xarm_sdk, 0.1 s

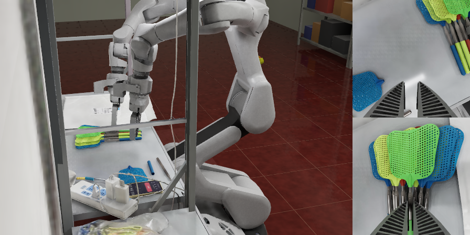R 374 -39 30, 16 30 -94, -17 -93 -32, 7. L 325 176 97, 13 -6 -99, -46 -89 0, 24. Base. Camera 584 1669 822, -25 -88 -40, -96 27 0
right.set_servo_cartesian([374.0, -39.1, 29.6, -161.1, -5.6, -12.4])
right.set_gripper_position(47)
left.set_servo_cartesian([324.7, 176.5, 96.5, -179.8, -8.1, -27.2])
left.set_gripper_position(171)
base.move(0.0, 0.0, 0.0)

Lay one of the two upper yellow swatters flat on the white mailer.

right.set_servo_cartesian([373.4, -39.3, 32.0, -161.2, -5.6, -12.4])
right.set_gripper_position(0)
left.set_servo_cartesian([324.7, 176.3, 96.7, -179.8, -8.1, -27.3])
left.set_gripper_position(181)
base.move(-0.1, -0.2, 0.0)
